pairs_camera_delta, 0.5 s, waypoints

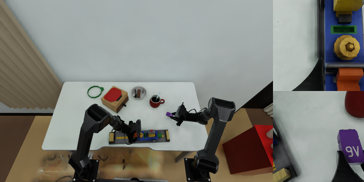R 263 181 1066, -67 7 74, 47 -72 50, 26. L 2 299 1008, 51 48 72, 3 82 -57, 75. Camera 1065, -1 -57 -82

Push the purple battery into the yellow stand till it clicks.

R: position x=-60 y=+99 z=-52 rotation rx=+0.1 ry=-15.5 rz=-22.9 grip=-25 | L: position x=+2 y=-2 z=+0 rotation rx=+0.0 ry=+0.3 rz=-0.3 grip=+1
